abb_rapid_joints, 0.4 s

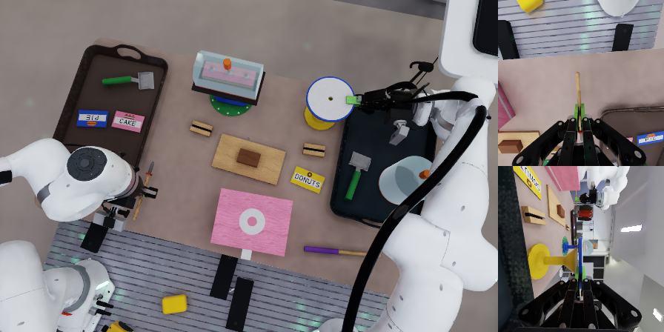R joints -3 54 -12 -69 86 69 145, 686 -267 130, -14 99 -2, 0 2 100, 8. L joints -57 -35 32 -161 23 129 140, 303 259 75, 0 0 -100, 3 100 0, 7. Camera 232 -73 1048, 21 5 -98, 22 -98 0
T_ROB_R: MoveAbsJ [-2.9,54.5,-12.2,-69.3,85.7,68.8,145.3], vmax, fine, tool0;
T_ROB_R: g_MoveTo 8.0;
T_ROB_L: MoveAbsJ [-56.7,-35.5,32.3,-161.3,23.3,129.0,139.8], vmax, fine, tool0;
T_ROB_L: g_MoveTo 7.3;

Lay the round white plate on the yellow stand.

T_ROB_R: MoveAbsJ [-2.9,54.6,-11.9,-69.1,85.8,69.0,145.1], vmax, fine, tool0;
T_ROB_R: g_MoveTo 0.0;
T_ROB_L: g_MoveTo 0.2;
